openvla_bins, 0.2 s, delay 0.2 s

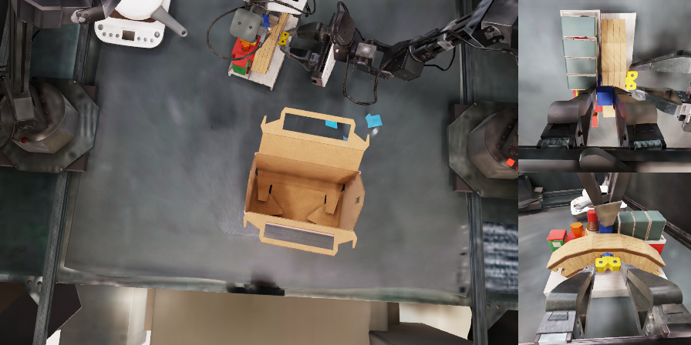R 60 -279 938, -92 -29 26, 34 -92 21, 28. L 14 -304 894, -2 24 97, 94 35 -6, 17. Camera 928, 1 -20 -98

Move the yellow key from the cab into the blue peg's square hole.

129 128 127 128 128 128 155 128 121 118 131 132 126 0
